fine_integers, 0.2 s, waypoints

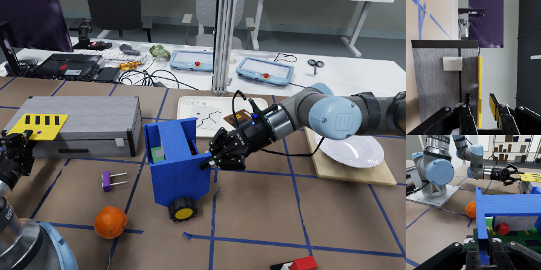R 406 35 179, -31 83 -46, 94 35 -1, 13. L 508 545 115, 100 8 -1, 1 0 100, 34. Camera -30 24 642, 76 3 -65, 7 -100 4
40578,3520,17928,-12201,-17518,-7337,1343,50790,54484,11468,11752,12754,12644,3388

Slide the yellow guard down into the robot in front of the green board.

40564,3540,17902,-12201,-17511,-7339,28,51097,54613,11497,11666,12788,12641,0
